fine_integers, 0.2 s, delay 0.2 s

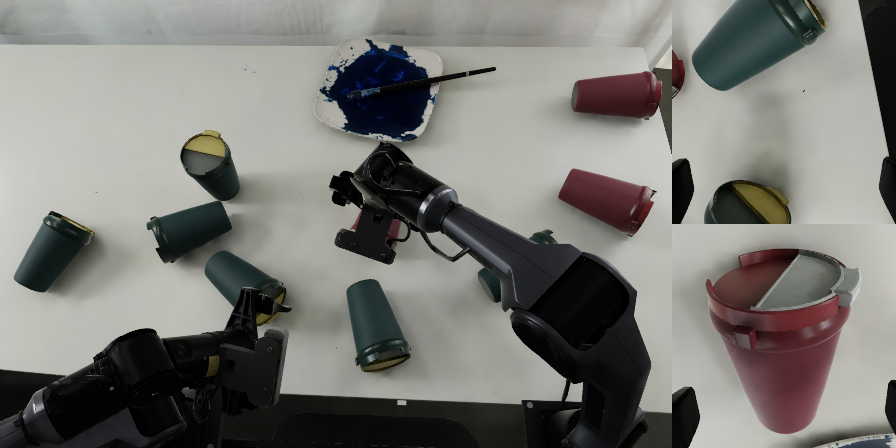R 334 -7 107, 25 3 -97, 29 95 10, 100. L 95 137 153, 25 -44 -86, -93 13 -34, 99. Camera -2 -13 843, 38 10 -92, 6 -99 -8
33395,-701,10692,4485,28640,991,9980,9460,13656,15333,18500,-22983,7979,9852

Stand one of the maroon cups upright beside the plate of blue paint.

34516,-724,4917,4418,28727,836,9980,9438,13639,15340,18480,-22993,7984,9980
